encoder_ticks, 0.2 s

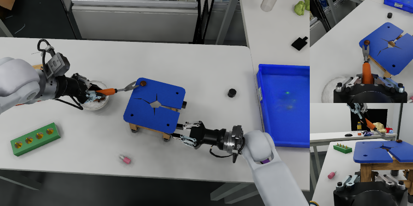R joints -46 56 4 86 23 -6 -58, 479 -8 86, 20 95 -24, 98 -21 0, 24. L joints -69 -35 118 -100 -85 28 25, 546 209 194, 35 -45 -82, -81 -58 -3, 21. Camera 167 14 896, 45 3 -89, 7 -100 0
1529,2685,2089,3024,2307,1981,1383,24,1259,1645,3386,914,1078,2369,2328,21

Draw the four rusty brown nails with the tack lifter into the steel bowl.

1529,2686,2087,3025,2307,1979,1382,0,1247,1620,3423,910,1049,2335,2315,0
